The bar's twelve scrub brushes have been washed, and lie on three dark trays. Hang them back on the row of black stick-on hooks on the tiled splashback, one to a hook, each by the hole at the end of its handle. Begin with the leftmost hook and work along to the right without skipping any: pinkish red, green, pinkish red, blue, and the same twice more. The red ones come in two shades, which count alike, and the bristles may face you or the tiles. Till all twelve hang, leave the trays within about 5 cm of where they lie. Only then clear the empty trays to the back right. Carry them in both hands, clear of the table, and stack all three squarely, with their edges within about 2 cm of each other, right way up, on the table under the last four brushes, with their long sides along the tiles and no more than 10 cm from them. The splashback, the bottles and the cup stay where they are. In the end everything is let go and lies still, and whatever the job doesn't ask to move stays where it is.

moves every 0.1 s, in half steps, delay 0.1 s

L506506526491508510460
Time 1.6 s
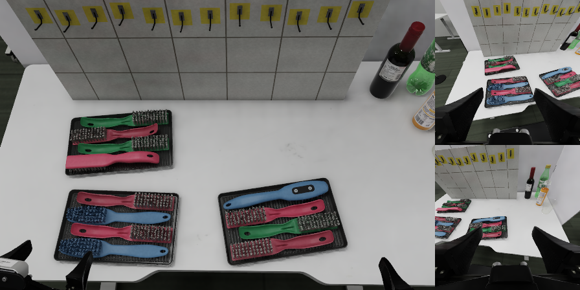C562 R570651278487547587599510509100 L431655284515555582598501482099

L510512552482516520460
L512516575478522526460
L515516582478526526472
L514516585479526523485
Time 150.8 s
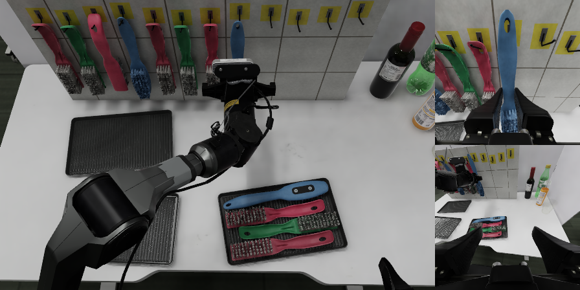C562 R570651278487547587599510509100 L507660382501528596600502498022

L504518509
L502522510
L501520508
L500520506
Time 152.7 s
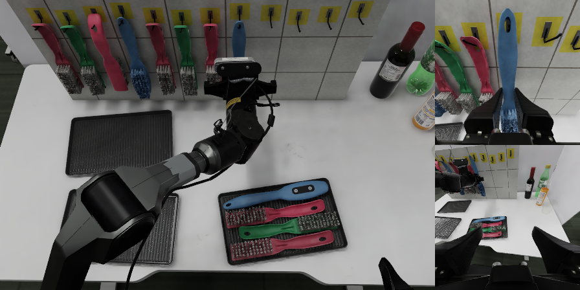C562 R570651278487547587599510509100 L507662384501527596600502499022

L502506510
L501510513500498500490
L500510515502498499490
L500512522502496499490
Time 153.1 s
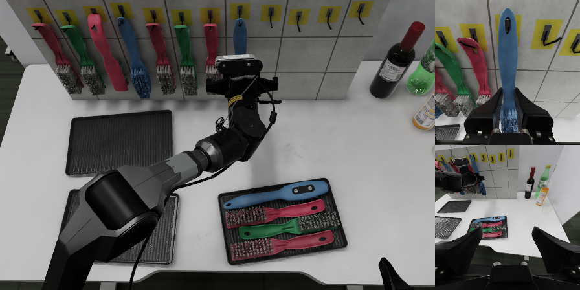C562 R570651278487547587599510509100 L508662386500526596600501499022

L501512523501496497490
L501508519
L500510515502498499490
L500510515502498499490
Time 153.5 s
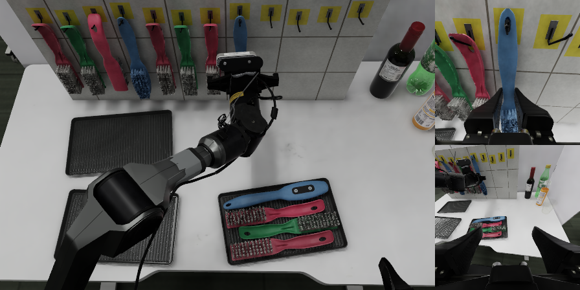C562 R570651278487547587599510509100 L509663389499525597600499501022

L500512517502496499490
L501512519
L498514518
L496512512
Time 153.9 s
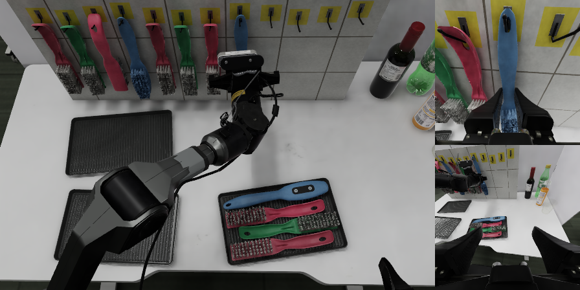C562 R570651278487547587599510509100 L509664391499524597600498502022

L497510508
L498506505
L499504503
L499504503
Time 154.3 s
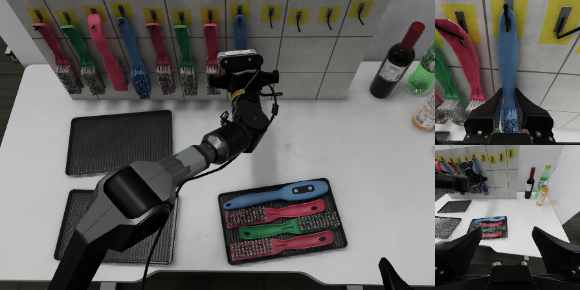C562 R570651278487547587599510509100 L509665392498524597600498502022

L497504503
L499504503
hold
hold
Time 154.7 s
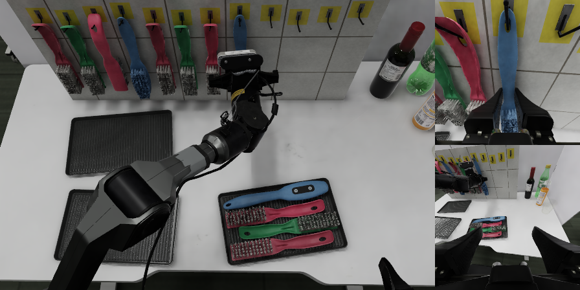C562 R570651278487547587599510509100 L509665393498524597600498503022

hold
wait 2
L499500498499500498517
L497500499499500498517
L498500501500500500513
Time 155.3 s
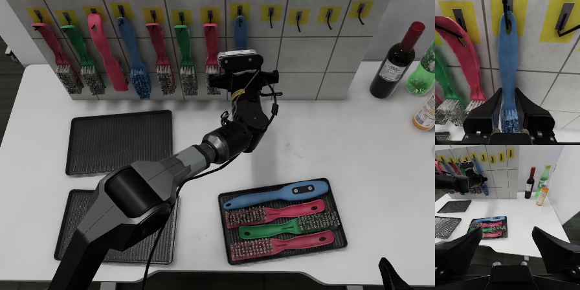C562 R570651278487547587599510509100 L509665393498524597600499503030

hold
hold
hold
hold
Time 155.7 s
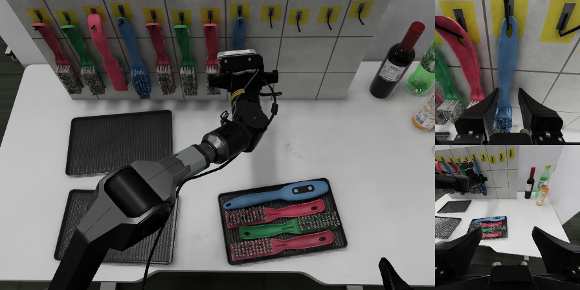C562 R570651278487547587599510509100 L509665393498524597600499503037

L501500476
L501500454
L503504437500504500500
L516506425503512501500
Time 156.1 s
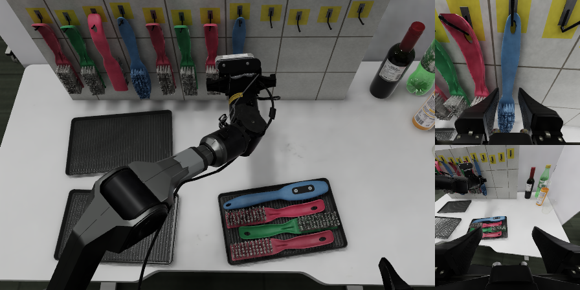C562 R570651278487547587599510509100 L507666390497526597600500503037

L525516428500526504500
L531526436498536507500
L534532446495542509500
L540538448491544510500
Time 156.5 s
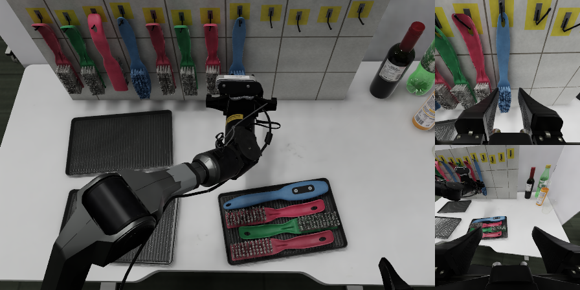C562 R570651278487547587599510509100 L510669379509526596599504490037

L538536449489546511500
L533534448487546511500
L532530444487544511500
L527528444487542511500
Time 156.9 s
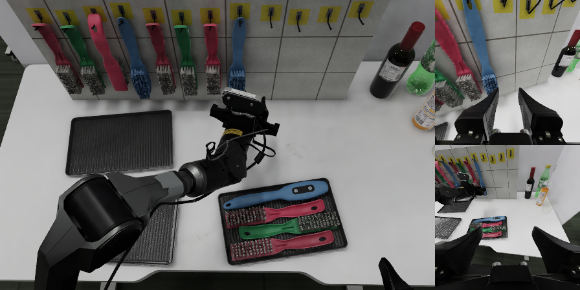C562 R570651278487547587599510509100 L516675370531533589593509464037

L525528443485542512500
L523528439482542514500
L521528438478538515500
L518530437476536516500
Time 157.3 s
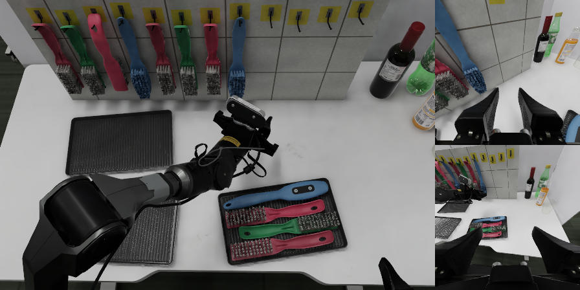C562 R570651278487547587599510509100 L520680361548543576581511442037

L515532436472532517500
L515534436469530519500
L518532431467530520500
L523526428464530518500
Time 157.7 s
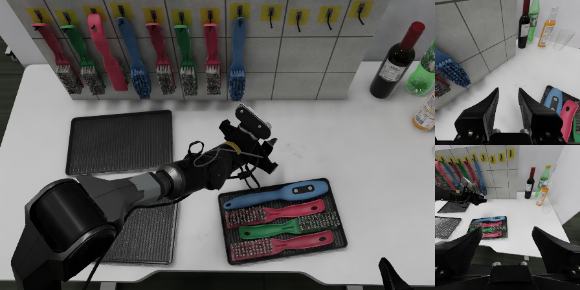C562 R570651278487547587599510509100 L522685350556559558568508427037

L527516427467532520500
L528510424469534519500
L526508423472532522500
L527508421473534524500
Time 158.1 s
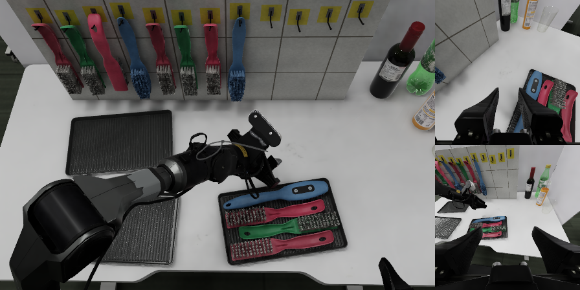C562 R570651278487547587599510509100 L525688340556575536554500416037

L523512422478532530500
L517520424480530536500
L512530422481526540500
L508532422483526543500
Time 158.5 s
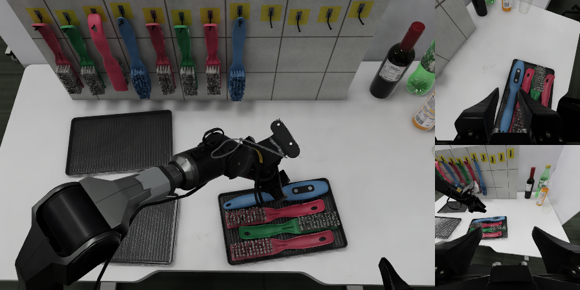C562 R570651278487547587599510509100 L528688329548586518538498408037

L506530418485524545500
L507530413488522546500
L505528410490520545500
L505526410492518540500
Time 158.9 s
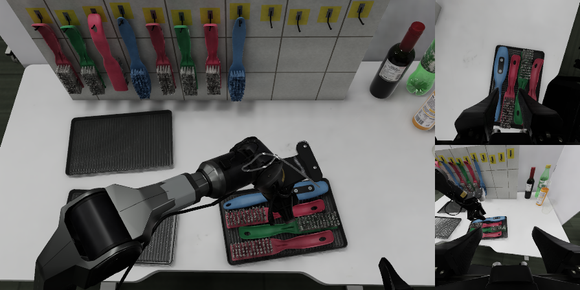C562 R570651278487547587599510509100 L530691316528596507525499403037

L500520435494512528500
L499520444494510524500
L501522452495508521500
L501524452497508520500
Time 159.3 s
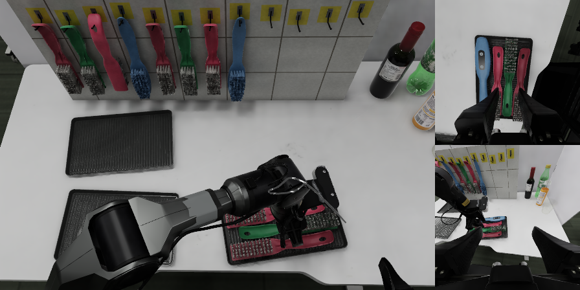C562 R570651278487547587599510509100 L531694306514599503517500402037

L499522455497508519500
L498524468496504512500
L499524481498502507500
L498526490
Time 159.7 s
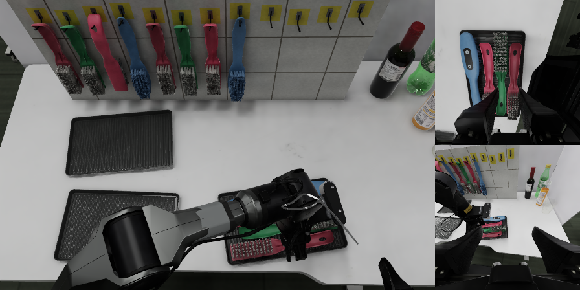C562 R570651278487547587599510509100 L531696301507600502514501401037

L498528490
L498532490
L501532491
L503528490
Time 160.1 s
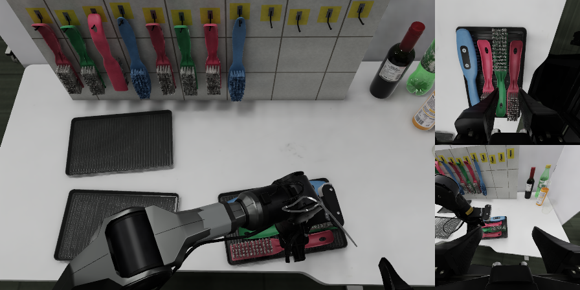C562 R570651278487547587599510509100 L530698301505600502514501401037

L501522491
L501516491
L501514491
L501514491
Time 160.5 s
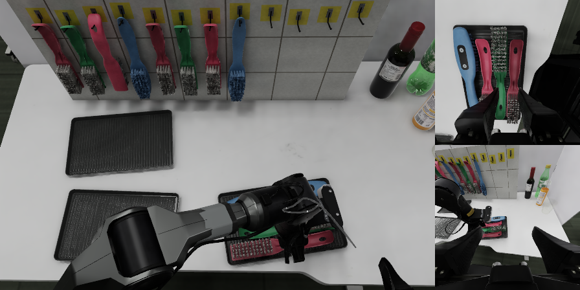C562 R570651278487547587599510509100 L530700301505600502514501401037

L501514491
L501512491
L500508494
L501502497
hold
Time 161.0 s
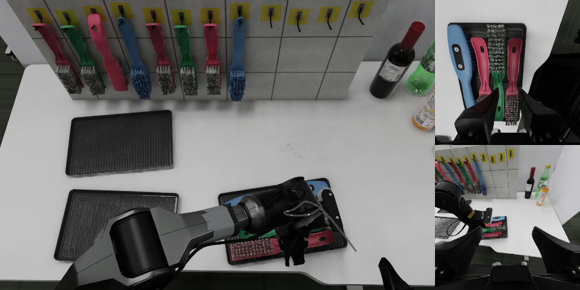C562 R570651278487547587599510509100 L530701300504600501513501401037

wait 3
L508502493500502500491
L517506483500504500491
L514516486499502498495
L508520493
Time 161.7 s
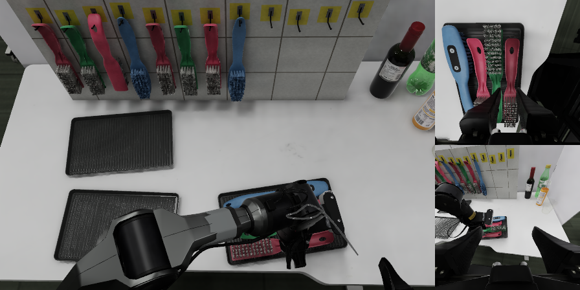C562 R570651278487547587599510509100 L531703298504600501512500401029

L504520500
L501522502
L499520503
L499520503
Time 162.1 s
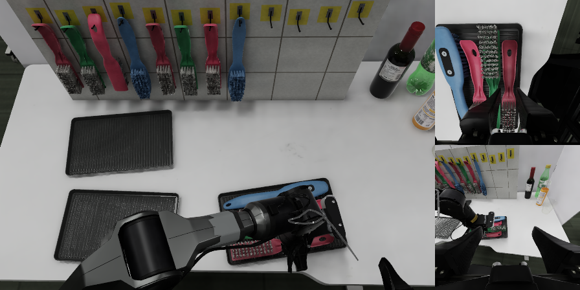C562 R570651278487547587599510509100 L532706298505600501512501401029

L497520503
L497518503
L497512503
L497508503
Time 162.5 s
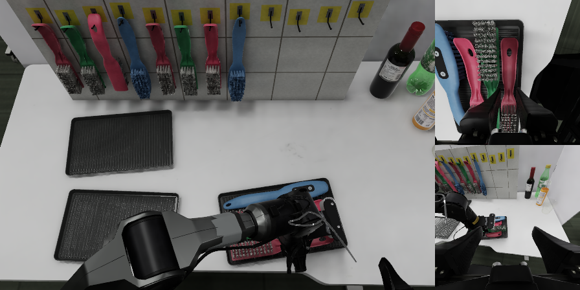C562 R570651278487547587599510509100 L532709298505600501512501401029

L497504503
L497502503
L497502503
L497502503
L496502501
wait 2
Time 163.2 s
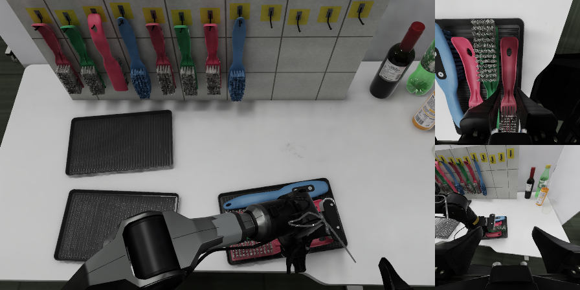C562 R570651278487547587599510509100 L532709298505600501512501401029

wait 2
L500500500
L500502500
L500506500
L500508500
L500512500
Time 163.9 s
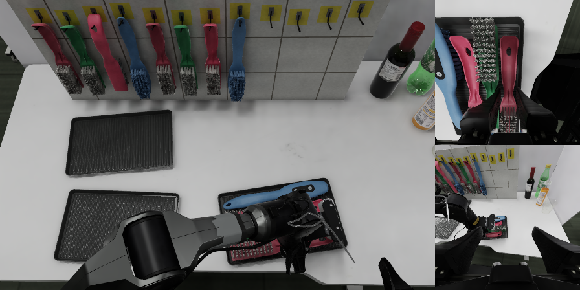C562 R570651278487547587599510509100 L532710298505600501512500401029

L500516500
L500516500
L499516503
L499512503
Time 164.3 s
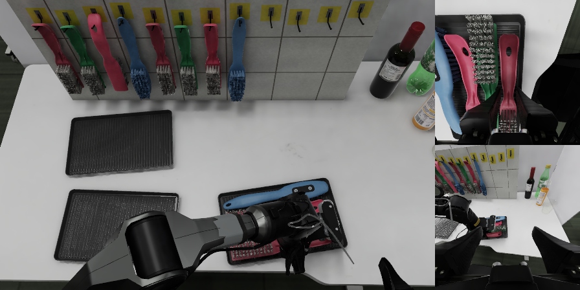C562 R570651278487547587599510509100 L532712298505600501512500401029

L499508503
hold
hold
hold
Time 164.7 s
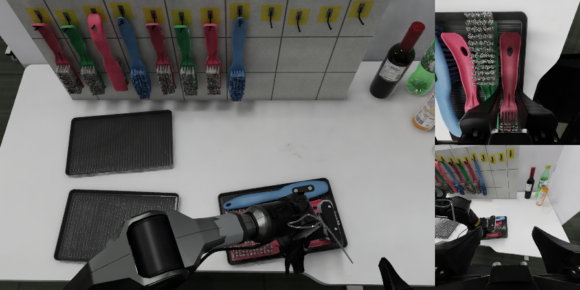C562 R570651278487547587599510509100 L532713298505600501512500401029

L500502500501500502471
L500500500501500502471
L500500500500500500479
L500500500500500500479
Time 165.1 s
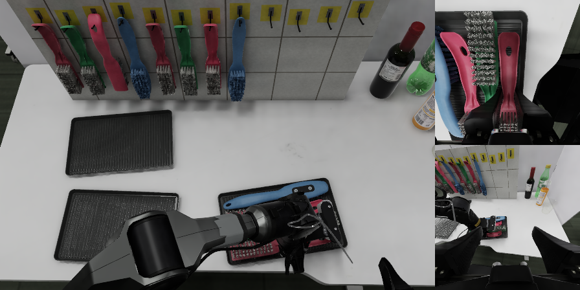C562 R570651278487547587599510509100 L532713298505600501512500401023

L500500500500500500479
L498452505500500496490
L496404512503500490490
L494374528505498474490
L493360542507496463490
L494382550508492454490
L500404554508490450490
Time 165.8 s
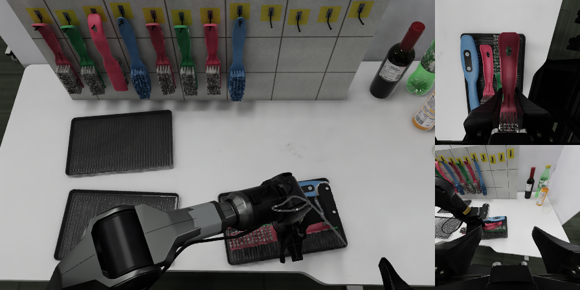C562 R570651278487547587599510509100 L531696303518598503514501401023

L503424557510488449490
L506432558512486448490
L504438565517482450490
L503440572521480451490
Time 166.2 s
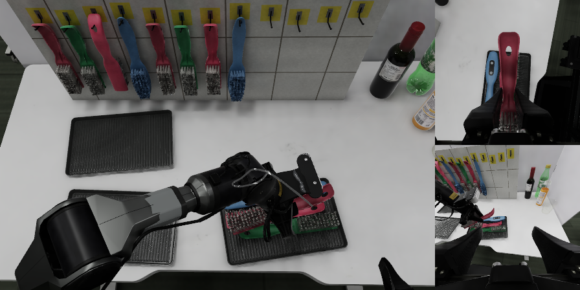C562 R570651278487547587599510509100 L531686312542590509522500402023

L501442579525478456490
L497444585531476458490
L494444584535474463490
L492442583537472464490
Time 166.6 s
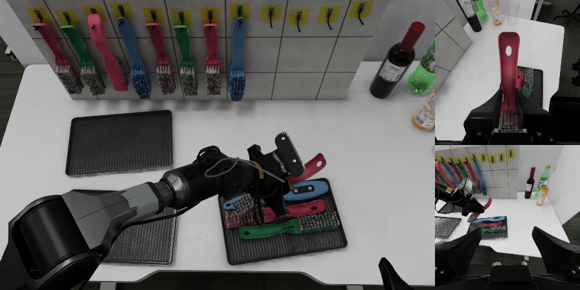C562 R570651278487547587599510509100 L530681324558577526534506406023

L493440580538472466490
L492438578538472466490
L493438576536470466490
L493440574536468466490
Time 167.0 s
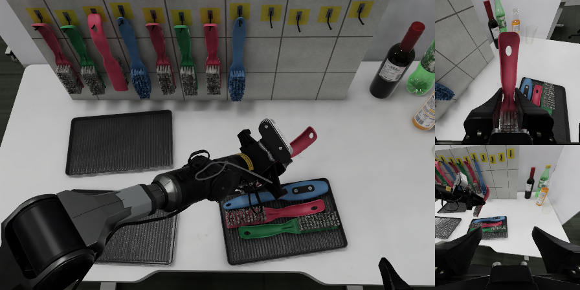C562 R570651278487547587599510509100 L529676336564560548549517414023

L493446574533464470490
L492456572528462472490
L487462572522458474490
L489456569522458474490
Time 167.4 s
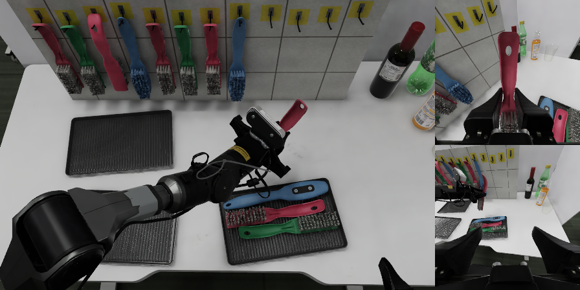C562 R570651278487547587599510509100 L528670349560541569567520429023

L492446568520456475490
L492442566521456477490
L488438563519454477490
L483438560517454478490
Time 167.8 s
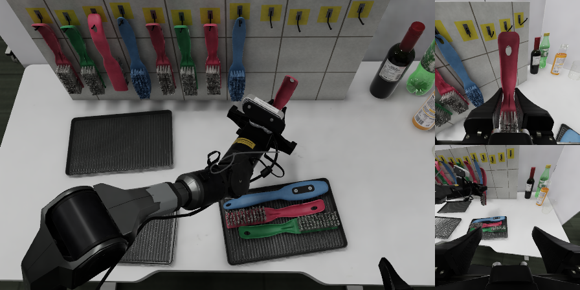C562 R570651278487547587599510509100 L526666360545527585585517450023

L481438555513452480490
L479438551512452480490
L477448546506454483490
L479458539502460484490
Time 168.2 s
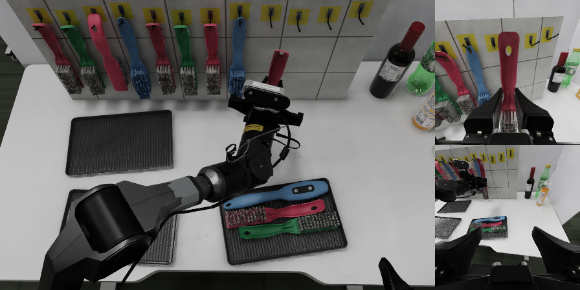C562 R570651278487547587599510509100 L524658370523518596596510475023

L481468529501468487490
L488478524501482491490
L495486519503492497490
L498488518
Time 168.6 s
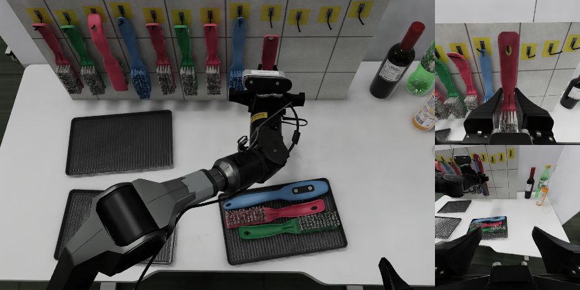C562 R570651278487547587599510509100 L521656376509517598599504491023

L501488514
L499486513
L499484513
L501484513
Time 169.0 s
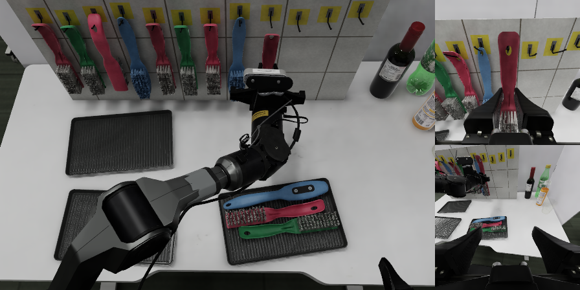C562 R570651278487547587599510509100 L522657378508517598600504492023

L503484512
L504486509
L505486507
L505484507
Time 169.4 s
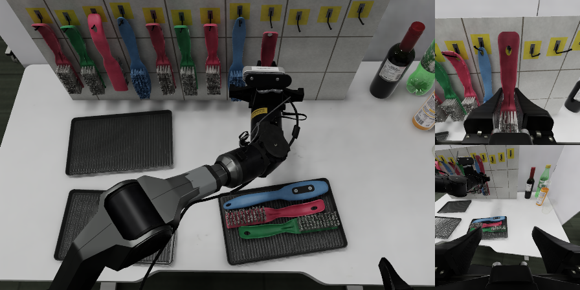C562 R570651278487547587599510509100 L521658379507516598600505492023

L505484507
L506482504
L505484502
L505484502
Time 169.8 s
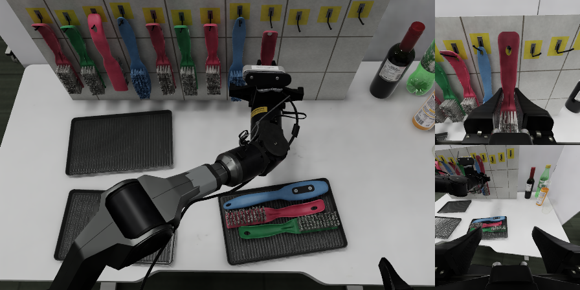C562 R570651278487547587599510509100 L521658380507516598600505492023

L504484500
L504484500
L503488501
L500488500
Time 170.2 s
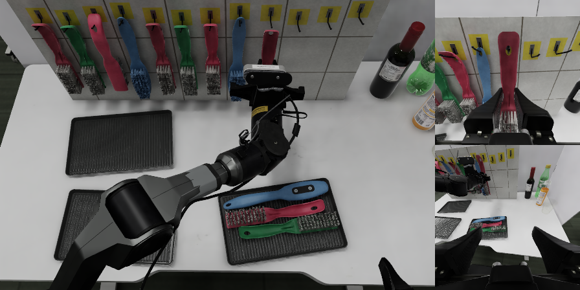C562 R570651278487547587599510509100 L522657380508516598600504492023

L500492500
L500494500
L500494500
L500494500
L500494500
L500496500
L500496500
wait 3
L498502507501498497490
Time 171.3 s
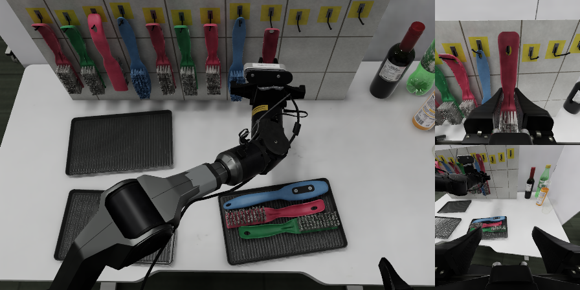C562 R570651278487547587599510509100 L522656380508516598600504491022

L501502513
L499504513
L501514513
L504524509498498501490
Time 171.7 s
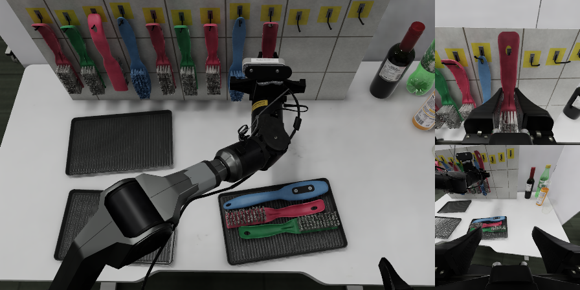C562 R570651278487547587599510509100 L522653382508513599600501492022

L506526510
L506524509
L502524510498498501490
L501526514
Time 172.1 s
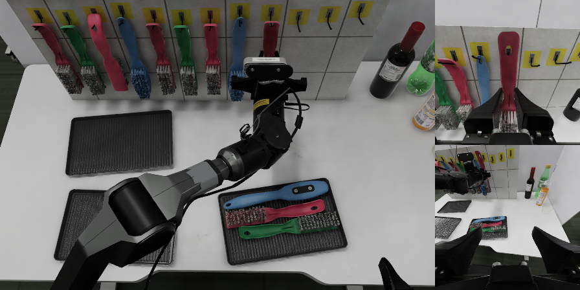C562 R570651278487547587599510509100 L523653383507513599600501493022

L499528520500498500490
L500528526500496500490
L499530530501496497490
L494528528
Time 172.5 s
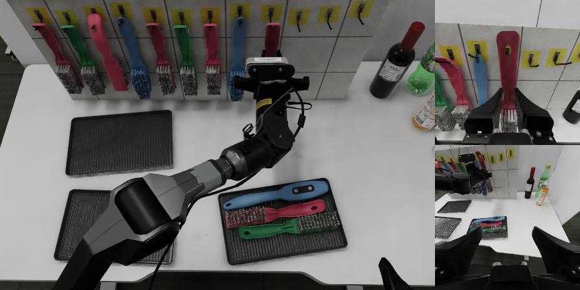C562 R570651278487547587599510509100 L524654384507512599600499493022

L490528530
L488528530500494500490
L487528533500494500490
L486526529
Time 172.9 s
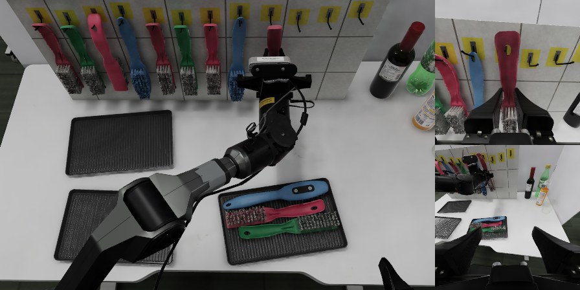C562 R570651278487547587599510509100 L525655386507510599600498493022

L484528530498494501490
L482528531499494498490
L481524527499494498490
L480520521497494499490
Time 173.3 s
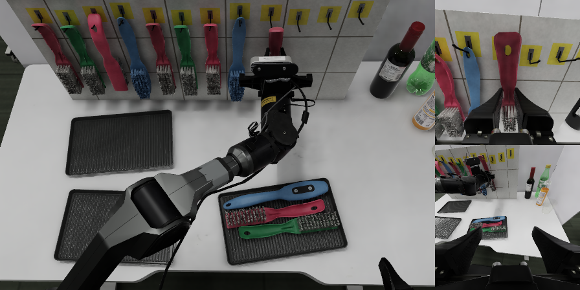C562 R570651278487547587599510509100 L526657388507509599600498494022

L481514516
L484510513
L484510513
L484510513
L484508513
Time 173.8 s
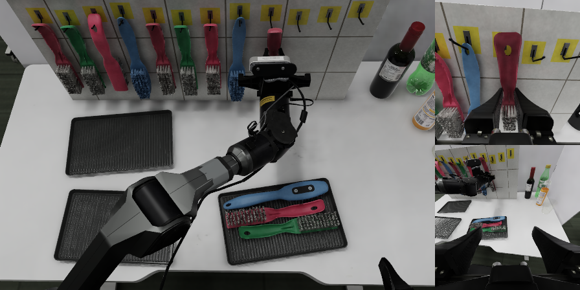C562 R570651278487547587599510509100 L525659389506510599600498494022

L487506510
L496508501
L501506497
L501506497
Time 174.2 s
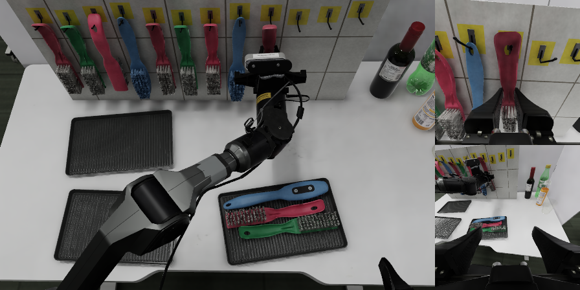C562 R570651278487547587599510509100 L523659391504510599600497496022

L501506497
L501506497
L501504497
L501504497
L501504497
L501504497
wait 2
L498502494493508505490
L496502491488516507490
L497502486482524509490
L497502486479526506490
L497502486477528507490
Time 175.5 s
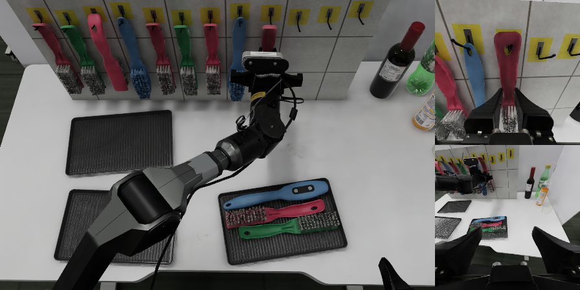C562 R570651278487547587599510509100 L523659390512516598599502488022

L496500484477528507490
L496500484477528507490
L496498484477528507490
L496498484476528505490
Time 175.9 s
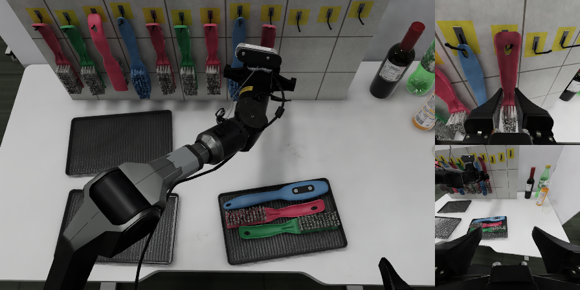C562 R570651278487547587599510509100 L522660387524529593596506473022

L496498484476528505490
L500496494486518501490
L501498504493508498490
L501500513
